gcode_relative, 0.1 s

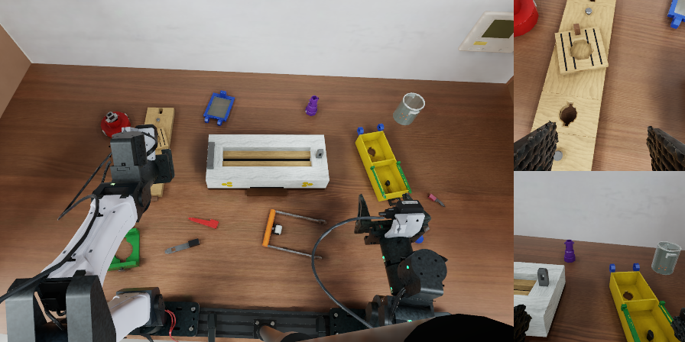R 240 -244 186, 100 6 -7, 7 -100 7, 89. L 351 279 124, 70 7 -71, 13 -99 4, 56. Camera -32 33 836, 45 0 -89, 3 -100 2

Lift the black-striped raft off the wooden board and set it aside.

T2 G91 G1 X11.5 Y4.3 Z-4.3 A-0.8 B4.0 C1.0 S43.4
